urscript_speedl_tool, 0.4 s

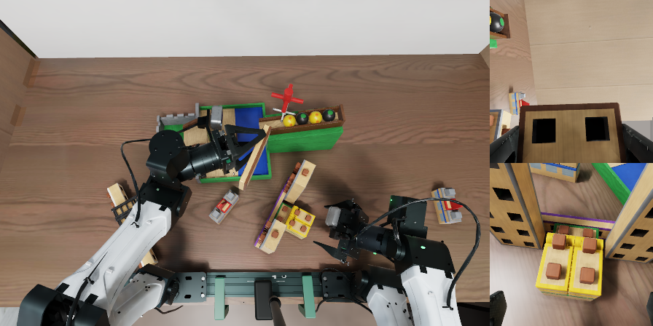R 184 688 86, -72 62 32, 37 -5 93, 89. L 19 513 237, 93 4 36, 6 -100 -4, 63. Camera 806, -2 94 34, 100 2 0

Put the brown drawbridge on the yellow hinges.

speedl(in_tool([0.000, 0.000, 0.000, 0.00, 0.00, 0.00]), a=5) # right
rq_move(5) # right
speedl(in_tool([-0.028, 0.010, 0.008, -0.03, -0.08, -0.07]), a=5) # left
rq_move(115) # left
